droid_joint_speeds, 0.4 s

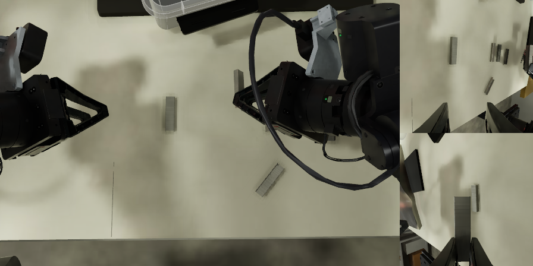R joints 19 66 34 -20 -34 41, 240 -49 119, 31 69 -65, -3 -68 -73, 13. L joints 8 63 37 -48 46 -11, 216 138 125, 29 -68 -67, 7 -68 73, 32. Camera 10 17 713, 30 -1 -95, 1 -100 2

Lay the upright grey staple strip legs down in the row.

[0.37, 0.30, 0.17, -0.20, 0.72, -0.05, 0.93, -0.15, -0.08, 0.05, -0.07, -0.40, -0.03, 0.69]
